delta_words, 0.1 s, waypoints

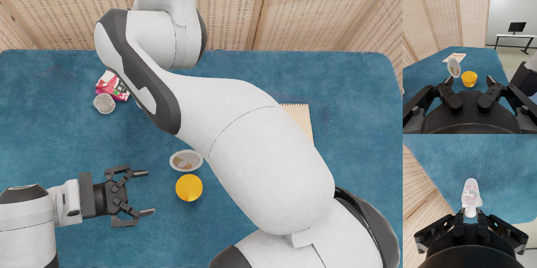R -168 627 451, -39 91 12, -29 0 -96, 30. L -129 723 133, 91 34 22, 24 0 -97, 85. Camera 858, 0 93 37, 100 0 0

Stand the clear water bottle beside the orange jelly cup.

R right 8 up 11 near 4 tipnear 1 close 30 L right 1 down 1 cw 1 tipright 1 open 1
